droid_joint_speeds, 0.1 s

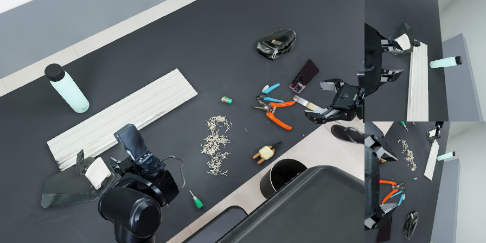R joints 42 -11 -55 -140 -11 43 62, 255 -442 200, 77 29 -57, 36 -93 0, 107. L joints -5 6 -26 -122 57 65 82, 431 91 142, 72 23 -66, 15 -97 -19, 51. Camera 171 64 821, 34 -23 -91, -57 -82 0

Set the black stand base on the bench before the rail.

[0.00, 0.00, 0.00, 0.00, 0.00, 0.00, 0.00, 0.00, 0.03, 0.04, 0.00, -0.03, -0.03, -0.04, -0.02, 0.15]
